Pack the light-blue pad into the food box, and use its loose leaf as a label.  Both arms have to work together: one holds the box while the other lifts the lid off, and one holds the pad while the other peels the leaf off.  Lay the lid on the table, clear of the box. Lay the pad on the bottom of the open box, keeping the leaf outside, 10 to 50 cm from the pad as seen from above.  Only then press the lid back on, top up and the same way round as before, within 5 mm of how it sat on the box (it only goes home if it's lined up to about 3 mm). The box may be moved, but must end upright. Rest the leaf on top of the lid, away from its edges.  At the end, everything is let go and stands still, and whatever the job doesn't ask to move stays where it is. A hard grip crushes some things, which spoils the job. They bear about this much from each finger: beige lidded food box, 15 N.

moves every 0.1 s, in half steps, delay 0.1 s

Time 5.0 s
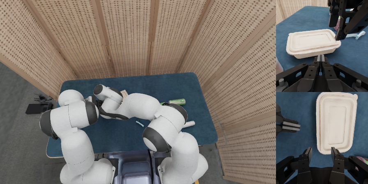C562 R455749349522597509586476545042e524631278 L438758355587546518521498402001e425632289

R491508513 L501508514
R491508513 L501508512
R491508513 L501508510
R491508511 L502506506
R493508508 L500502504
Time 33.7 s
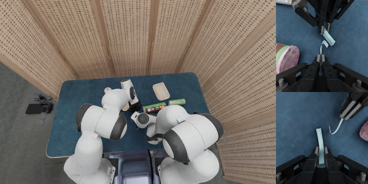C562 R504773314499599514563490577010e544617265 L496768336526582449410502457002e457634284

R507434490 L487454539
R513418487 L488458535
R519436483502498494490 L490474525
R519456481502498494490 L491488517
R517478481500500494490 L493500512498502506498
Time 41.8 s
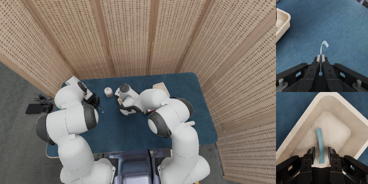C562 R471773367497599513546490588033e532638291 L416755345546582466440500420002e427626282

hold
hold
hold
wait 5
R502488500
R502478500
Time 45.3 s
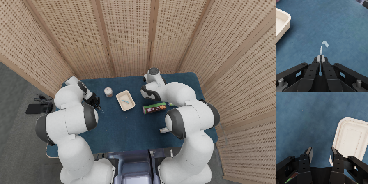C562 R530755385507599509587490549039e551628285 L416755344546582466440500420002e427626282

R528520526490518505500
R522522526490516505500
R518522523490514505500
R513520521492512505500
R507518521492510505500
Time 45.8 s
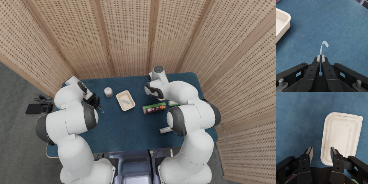C562 R538756388508599507591490541039e553630287 L416755344546582466440500420002e427626282

R505516518492508505500
R503514518492508505500
R503514518492508505500
R505514516492508505500
R499514516492508505500
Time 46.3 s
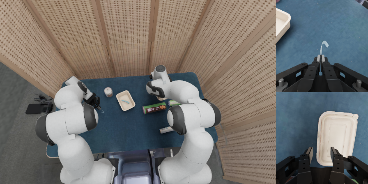C562 R542757390508599506592490537039e554631288 L416755344546582466440500420002e427626282

R493514514492506505500
R489514511492504505500
R485512511492504505500
R485512509492502505500
R485508511494502506500
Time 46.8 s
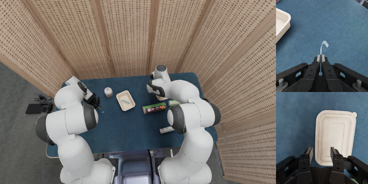C562 R543758390508600504593491535039e554632289 L416755344546582466440500420002e427626282

R487506511
R491502509
R496498504
hold
R500496498
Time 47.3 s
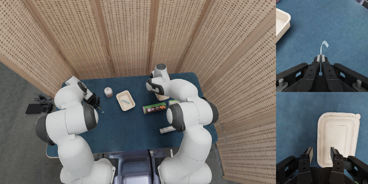C562 R542759392505600502594494534039e554634291 L416755344546582466440500420002e427626282

R500496496
R500498496
R500498496
R500498496
R500498496
R500498496
R500498496
R500498496
R502512496
R504528496500504498500
R506546496
R506558500502506498500
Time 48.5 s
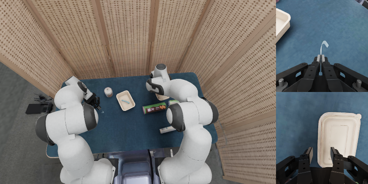C562 R541760391505600501594495535039e554634292 L416755344546582466440500420002e427626282

R508562505502508498500
R507552511504508498500
R507546513506506498500
R505536516508504499500
R505532518508504499500
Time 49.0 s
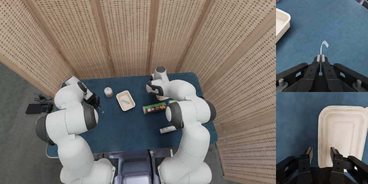C562 R542768389505600499594496533039e554637294 L416755344546582466440500420002e427626282

R505532516506504498500
R505530516506504496500
R505530518506504496500
R505530518506504496500
R505526520506504496500
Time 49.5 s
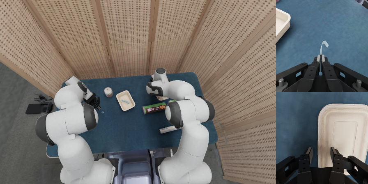C562 R542771389505600499594496533039e554639296 L416755344546582466440500420002e427626282

R504520522508502497500
R506516523508502497500
R506512523508502497500
R507512521506502496500
R507512521506502496500
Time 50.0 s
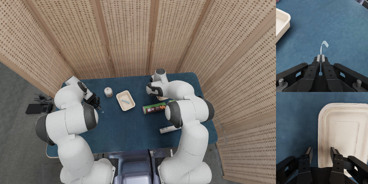C562 R542772389504600499595496532039e554640296 L416755344546582466440500420002e427626282

R505512518506502496500
R503510514
R501506508
R502502504
hold
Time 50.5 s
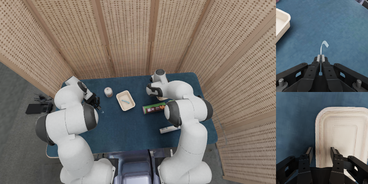C562 R543774392506600502595494531039e554641298 L416755344546582466440500420002e427626282

R502496500
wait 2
R500498496
R500498496
R500498496
R500498496
R500498496
R500502496498500500461
R500504496498500500461
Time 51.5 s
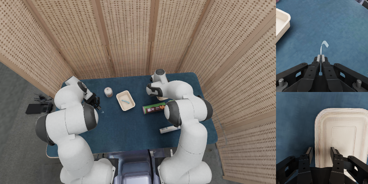C562 R543774392506600502595494531038e554641298 L416755344546582466440500420002e427626282

R500504496498500500464
R500504496498500500473
R498502496503500488480
R498498496506500478480
R496490496510500471481
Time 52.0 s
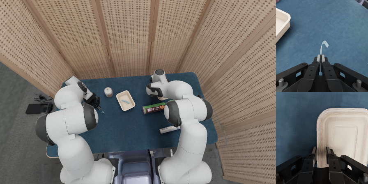C562 R543774392509600503595491531019e553641298 L416755344546582466440500420002e427626282

R496482494510500469490
R495458492508500478490
R495436488505502490490
R499412484
R507396480
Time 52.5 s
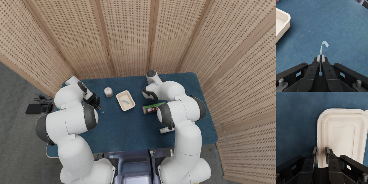C562 R540770394522597509592476531017e546640296 L416755344546582466440500420002e427626282

R498388472496502500490
R485390463494500502490
R455410451494498504490
R434430439492496505490
R432454439492496505490
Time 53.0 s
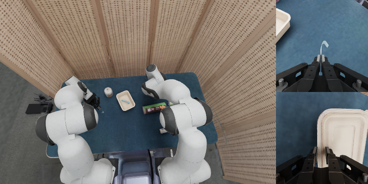C562 R538752394524597511592474530017e546632288 L416755344546582466440500420002e427626282

R424474435492498505490
R421486432492498505490
R420494434492500503490
R417494432494500504490
R416492434494500504490
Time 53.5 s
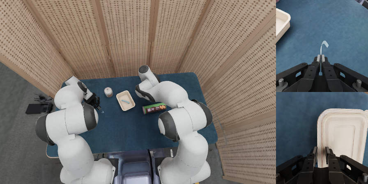C562 R523749387522597511591475534017e543628283 L416755344546582466440500420002e427626282

R422490434494500502490
R422490436494498502490
R422490436
R426490439
R424490439494498500490
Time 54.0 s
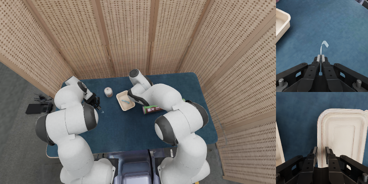C562 R506749379521597511590477536017e538627281 L416755344546582466440500420002e427626282

R424490439
R428490441496498500490
R426490441
R426490443496498498490
R430490445
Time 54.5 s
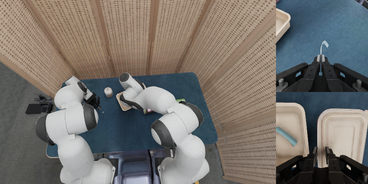C562 R490749371520597511590478538017e534627279 L416755344546582466440500420002e427626282

R428490447496496498490
R427488451
R431490457
R452490471
R463506479496498496490
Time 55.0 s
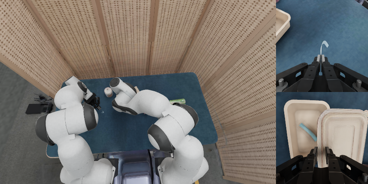C562 R475748362519598511589478541017e530627277 L416755344546582466440500420002e427626282

R475518486
R479528488
R479532490
R478528492
R478524494
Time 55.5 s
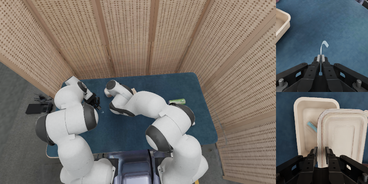C562 R471751359520597511588477541017e528628277 L416755344546582466440500420002e427626282

R480518497
R482514499
R486516499
R488518501
R490516501
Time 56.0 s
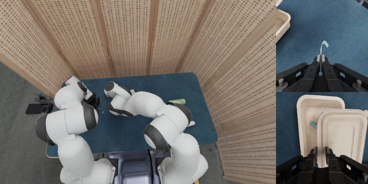C562 R469754358521597510588477541017e526630279 L416755344546582466440500420002e427626282

R490512501
R490508503
R490506503
R490504503
R490504503
R490504501
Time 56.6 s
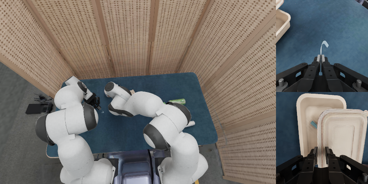C562 R469756358521597510588477541017e526631279 L416755344546582466440500420002e427626282

R494504502
R498502502
R500502500
R502500500
hold
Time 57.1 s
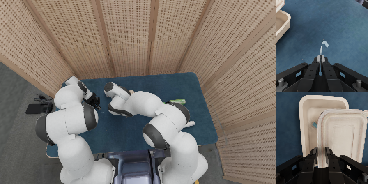C562 R468756358521597510588477542017e525632280 L416755344546582466440500420002e427626282

hold
R478500504
R455504507500500498490
R457504507
R453510507
R458512505498502494490
R459510507499502492490
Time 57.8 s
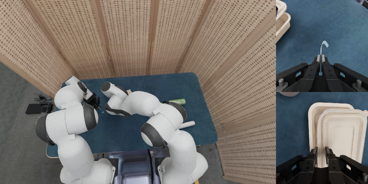C562 R461757359520598510588478542017e523634282 L416755344546582466440500420002e427626282

R468508506499502492490
R480512505498502494490
R490516503
R498514502
R502508500
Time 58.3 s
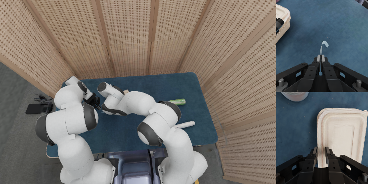C562 R456760360521597510588477541017e519638284 L416755344546582466440500420002e427626282

hold
R502496498
R502494498
R502494498
R502496498
R502500498
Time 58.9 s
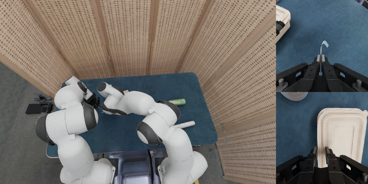C562 R456760360522597510588476541016e519639285 L416755344546582466440500420002e427626282

hold
R502508500
R502512502
R500516502
R500518504
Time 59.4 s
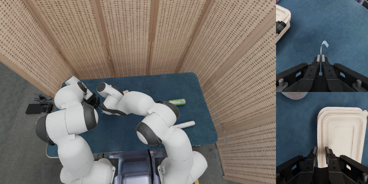C562 R456761360523597509588475541016e518640284 L416755344546582466440500420002e427626282

R498514506
R496512506
R496512504
R498512502
R500512500
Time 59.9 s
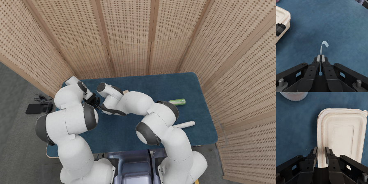C562 R456761361523597510588475541016e518641285 L416755344546582466440500420002e427626282

R500512500
R500510498
R500510498
R500510496
R498504498
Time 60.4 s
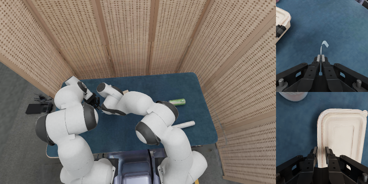C562 R456762361523597510588475541016e517641285 L416755344546582466440500420002e427626282

R498500500
hold
R498500500500500502518
R498500500500500502518
R498500500500500502518
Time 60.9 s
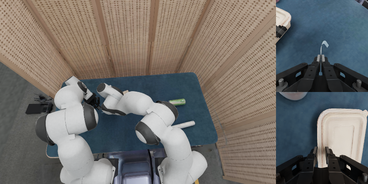C562 R456763361524597509588475541020e517641285 L416755344546582466440500420002e427626282

R498496500500500502510
R498492502
R498490502
R498490500
R500490500
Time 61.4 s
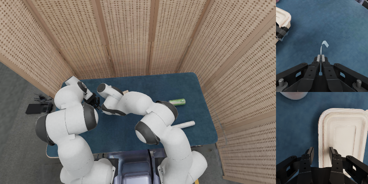C562 R456764361523597509588475541034e517642286 L416755344546582466440500420002e427626282

R500492500
R502492498
R502494498
R504496496
R502486496
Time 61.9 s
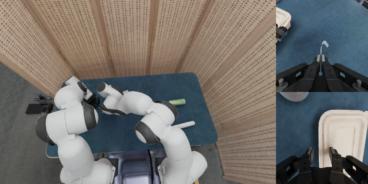C562 R455763361523597510588475540034e517641285 L416755344546582466440500420002e427626282

R498476494
R505452490 L525498516
R511432485 L552496530
R518416477 L575496543
R520430475 L569498539
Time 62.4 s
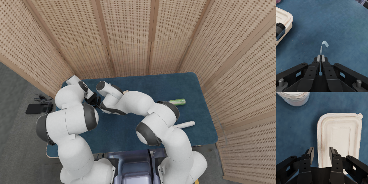C562 R454757362521597511589476539034e518639284 L419754346545582465440500420002e428626282

R546444471496496496500 L575500543
R574462469496496496500 L577502545
R597470467494498496500 L583502552
R586478470494498498500 L567504545
R586476470 L569506547
